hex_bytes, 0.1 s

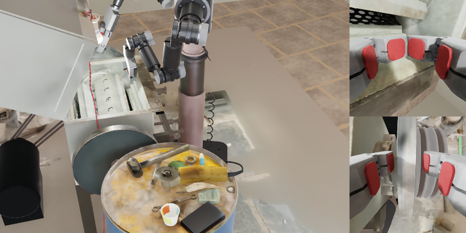R -465 1286 2349, -44 89 -11, -25 0 97, 62. L -257 1350 2146, -9 80 59, -24 -59 77, 0. Base. Head 24 60. Camera 1378, 0 61 79, 100 0 0

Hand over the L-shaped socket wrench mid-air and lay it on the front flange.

8177FD80A8008008006C8800800800800800800FFF800800800800800
